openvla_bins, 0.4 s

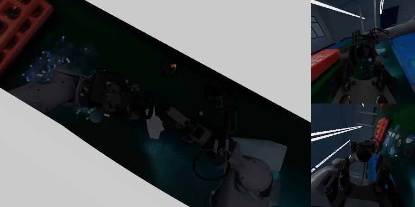R 33 19 721, -79 -62 2, -1 5 100, 81. L -18 8 721, 93 20 -30, -22 97 -5, 44. Camera 933, 0 -23 -97

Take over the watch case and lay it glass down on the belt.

105 123 128 128 128 128 163 128 128 128 128 128 128 64
